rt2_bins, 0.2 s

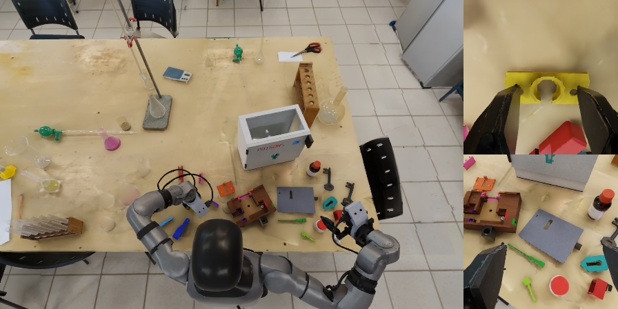R 168 -342 251, 68 42 -61, 51 -86 -2, 80. L 256 148 15, -2 -1 -100, -68 73 1, 45. Camera -12 -25 1024, 44 1 -90, 0 -100 -1

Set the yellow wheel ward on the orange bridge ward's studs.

0 128 128 128 128 128 128 0 129 128 127 128 128 128 201
